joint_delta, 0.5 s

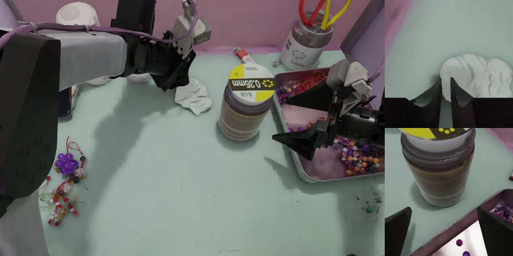R joints -26 97 46 -31 -76 -82, 309 -190 78, 45 86 -24, 89 -46 -1, 87. L joints -16 120 76 -7 35 34, 445 1 23, 33 -69 -64, -89 -45 2, 10. Camera 46 13 562, 45 -4 -89, -4 -100 3

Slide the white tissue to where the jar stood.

R500500500500500500501 L502498501501504504490
